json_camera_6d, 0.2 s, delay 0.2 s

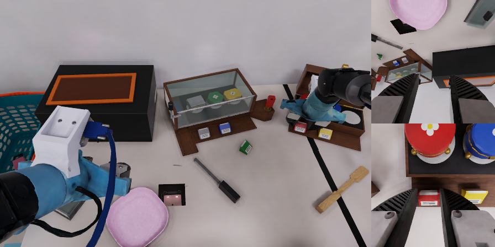R 359 1 746, 11 37 92, 94 27 -22, 33. L -148 77 436, 13 0 99, -98 -16 13, 48. Camera 752, 0 -63 -77
{"right": {"position": [0.359, 0.001, 0.746], "rotation": [0.326, -0.890, 0.319, 0.939, 0.266, -0.217], "gripper": 0.033}, "left": {"position": [-0.148, 0.077, 0.436], "rotation": [-0.154, 0.988, 0.021, -0.979, -0.155, 0.130], "gripper": 0.048}}

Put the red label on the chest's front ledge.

{"right": {"position": [0.362, 0.003, 0.748], "rotation": [0.331, -0.888, 0.320, 0.937, 0.270, -0.222], "gripper": 0.000}, "left": {"position": [-0.148, 0.078, 0.436], "rotation": [-0.153, 0.988, 0.020, -0.979, -0.155, 0.130], "gripper": 0.048}}
